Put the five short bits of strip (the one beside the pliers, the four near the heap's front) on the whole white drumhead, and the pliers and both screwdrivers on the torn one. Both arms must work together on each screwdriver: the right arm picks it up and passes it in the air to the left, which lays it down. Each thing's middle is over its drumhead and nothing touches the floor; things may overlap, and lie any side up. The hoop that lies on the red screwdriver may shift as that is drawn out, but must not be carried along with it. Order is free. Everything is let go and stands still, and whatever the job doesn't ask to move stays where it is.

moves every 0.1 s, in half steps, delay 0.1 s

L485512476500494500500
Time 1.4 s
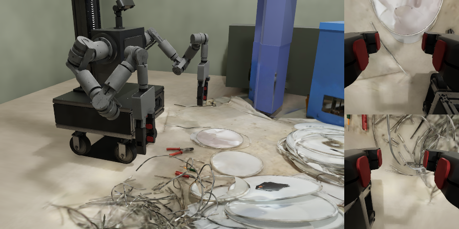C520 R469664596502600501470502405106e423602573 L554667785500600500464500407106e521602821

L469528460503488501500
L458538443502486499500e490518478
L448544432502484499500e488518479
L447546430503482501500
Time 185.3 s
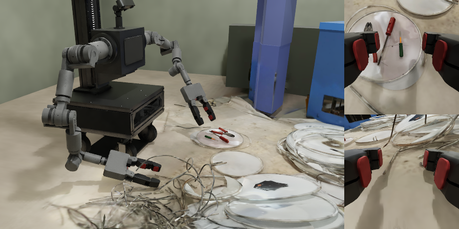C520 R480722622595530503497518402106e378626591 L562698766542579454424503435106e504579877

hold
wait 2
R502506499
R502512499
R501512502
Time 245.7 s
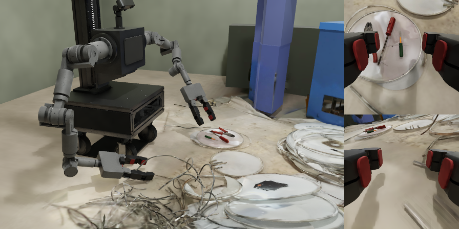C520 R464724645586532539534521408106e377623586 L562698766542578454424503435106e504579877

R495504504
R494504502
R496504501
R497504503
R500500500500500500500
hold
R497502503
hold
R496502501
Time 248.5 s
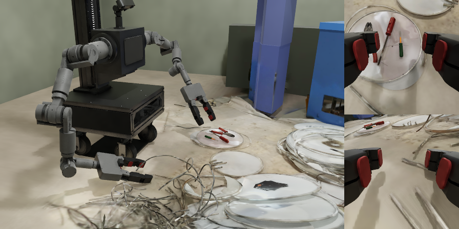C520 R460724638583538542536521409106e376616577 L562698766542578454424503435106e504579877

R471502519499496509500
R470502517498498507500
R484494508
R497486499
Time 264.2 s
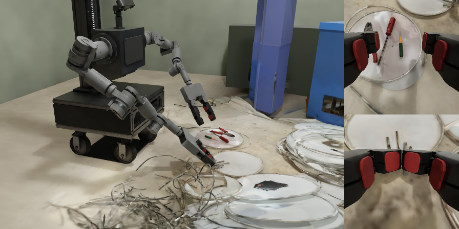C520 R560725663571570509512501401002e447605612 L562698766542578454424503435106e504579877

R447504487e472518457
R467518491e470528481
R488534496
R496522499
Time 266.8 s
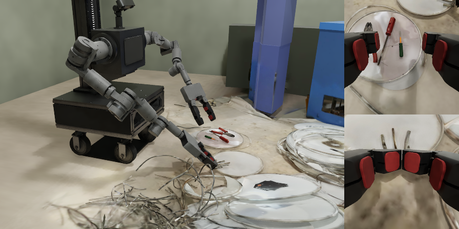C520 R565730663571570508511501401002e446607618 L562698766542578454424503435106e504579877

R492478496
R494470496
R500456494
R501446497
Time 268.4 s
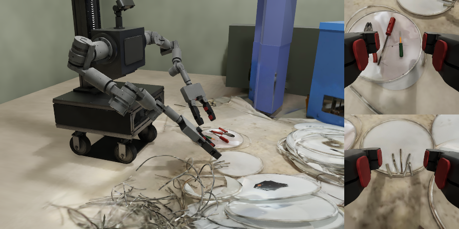C520 R563706665571569511515501401106e450595602 L562698766542578454424503435106e504579877

hold
hold
hold
hold
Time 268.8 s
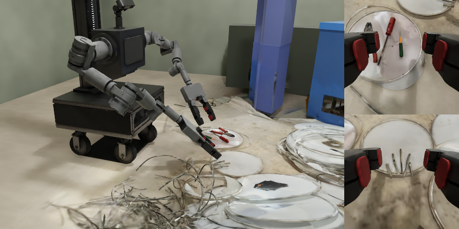C520 R563706665571569511515501401106e450595602 L562698766542578454424503435106e504579877

hold
hold
hold
hold
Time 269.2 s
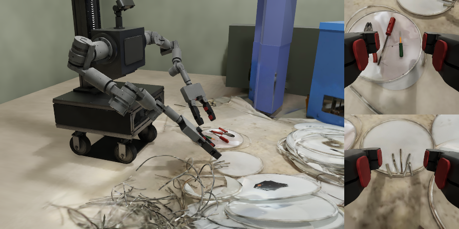C520 R563706665571569511515501401106e450595602 L562698766542578454424503435106e504579877

done
